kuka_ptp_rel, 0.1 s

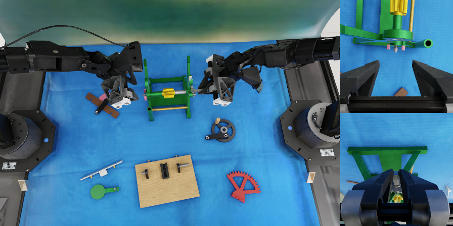R joints -28 -1 41 33 28 123, 130 -116 87, -2 48 -88, -100 -5 0, 8. L joints 23 -5 34 -17 34 27, 119 96 128, 3 -49 -87, -99 -12 3, 49. Camera -207 3 771, 36 -1 -93, -3 -100 0

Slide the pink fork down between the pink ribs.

R: GRIP(0.0)
L: PTP_REL {A1 0.14, A2 -0.15, A3 0.79, A4 1.72, A5 0.77, A6 -4.35}
L: GRIP(42.2)
